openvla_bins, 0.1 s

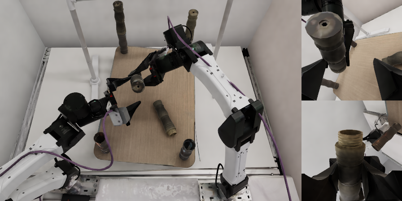R -54 -73 768, -87 29 41, 45 81 38, 37. L -58 -28 741, 90 -39 20, 32 89 32, 85. Camera 961, 1 -50 -87

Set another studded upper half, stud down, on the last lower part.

128 128 128 128 128 128 0 131 127 129 127 128 128 243
